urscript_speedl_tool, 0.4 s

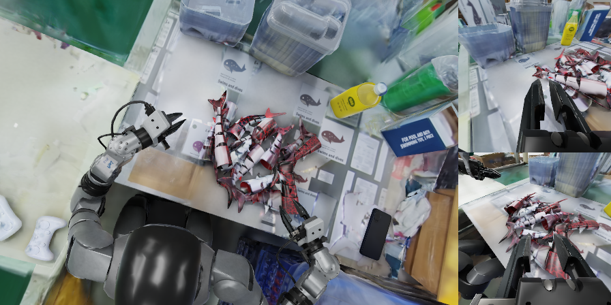R 337 742 -49, -36 41 84, 92 0 40, 36. L 39 746 184, 79 27 55, 57 -2 -82, 13. Camera 875, 22 97 13, 97 -22 0

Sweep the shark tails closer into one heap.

speedl(in_tool([0.003, -0.135, 0.043, 0.44, -0.02, -0.20]), a=5) # right
rq_move(166) # right
speedl(in_tool([-0.004, -0.003, 0.040, 0.05, 0.04, -0.01]), a=5) # left
rq_move(217) # left
